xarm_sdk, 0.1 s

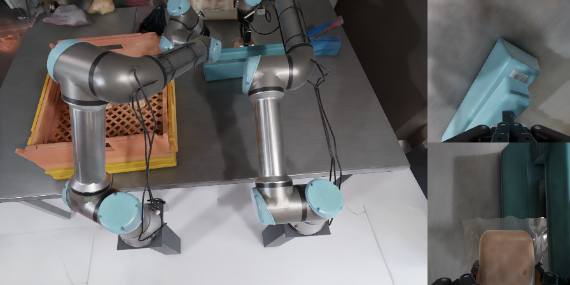R 822 -176 103, -20 -1 -98, -98 -7 20, 66. L 731 -19 159, 27 -41 -87, 83 56 -1, 0. Camera -189 21 942, 48 -1 -88, -6 -100 -2
right.set_servo_cartesian([821.8, -175.8, 103.0, 168.4, 0.1, -86.2])
right.set_gripper_position(637)
left.set_servo_cartesian([731.4, -19.0, 159.5, -179.3, 29.5, 124.5])
left.set_gripper_position(2)

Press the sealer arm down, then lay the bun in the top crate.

right.set_servo_cartesian([821.6, -175.8, 102.8, 168.4, 0.1, -86.2])
left.set_servo_cartesian([727.5, -11.4, 253.6, -179.6, 29.8, 124.6])
left.set_gripper_position(5)
